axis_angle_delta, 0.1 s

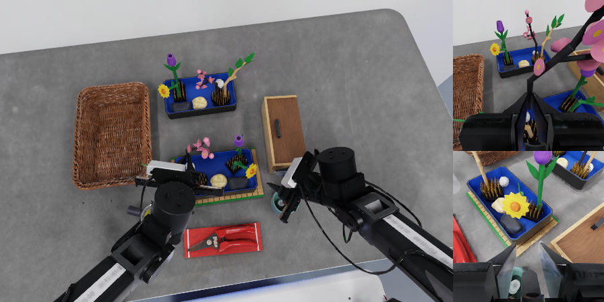R 326 -136 92, 46 56 -69, 78 -63 1, 29. L 374 54 157, 86 -22 -47, -26 -96 -3, 7. Camera 161 0 743, 36 -5 -93, -13 -99 0

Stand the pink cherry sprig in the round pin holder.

right position: 0.0 0.0 0.0; rotation: 0.57 0.00 0.82 0.1; gripper: 3.0
left position: -1.1 -1.1 -0.7; rotation: -0.38 -0.64 0.66 6.2; gripper: 0.0
